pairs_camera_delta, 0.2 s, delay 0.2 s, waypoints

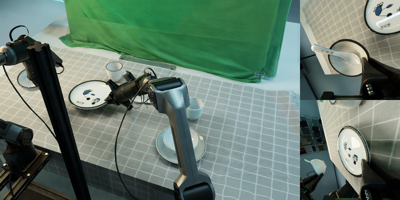R -168 -1 1190, -69 26 67, 58 75 31, 9. L -408 -54 1084, -17 49 85, 71 66 -24, 9. Camera 838, 0 -74 -67

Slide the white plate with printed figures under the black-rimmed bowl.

R: position x=+1 y=+9 z=+6 rotation rx=-0.4 ry=+0.4 rz=-1.0 grip=-9 | L: position x=+0 y=+0 z=+1 rotation rx=-0.3 ry=+0.2 rz=+0.1 grip=-9
